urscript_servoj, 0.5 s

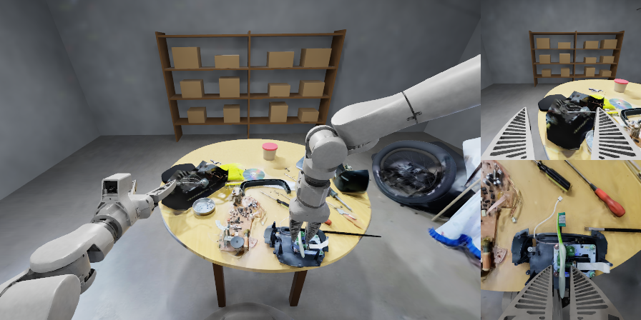R joints 51 -41 -142 -118 172 -16 -51, 282 -158 67, 6 -1 -100, -8 -100 0, 29. L joints 99 1 -18 -151 -8 46 -11, 387 312 203, 97 0 -24, 0 -100 0, 118. Base. Camera -121 24 590, 86 1 -51, 0 -100 -1
servoj([0.8895, -0.7240, -2.4715, -2.0529, 3.0062, -0.2766, -0.8909]) # right
rq_move(194) # right
servoj([1.7361, 0.0197, -0.3140, -2.6289, -0.1430, 0.8011, -0.1988]) # left
rq_move(4) # left
set_base([0.000, 0.000, 0.0000])

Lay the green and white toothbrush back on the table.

servoj([0.8816, -0.7194, -2.4749, -2.0492, 2.9978, -0.2689, -0.8838]) # right
rq_move(190) # right
set_base([0.000, 0.000, 0.0002])
